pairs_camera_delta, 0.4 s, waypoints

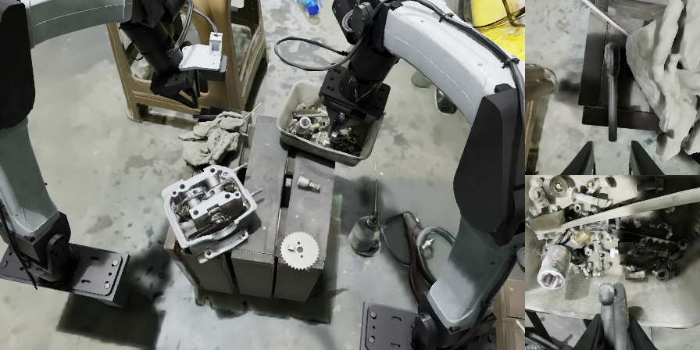R 131 -96 713, -15 43 89, 92 39 -3, 15. L -132 -149 786, 33 49 81, -3 86 -51, 23. Camera 701, 0 -45 -90

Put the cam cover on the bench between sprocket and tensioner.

R: position x=-3 y=-14 z=-10 rotation rx=+2.9 ry=-2.0 rz=+1.1 grip=-15 | L: position x=+0 y=+0 z=+0 rotation rx=+0.0 ry=+0.0 rz=-0.1 grip=+1
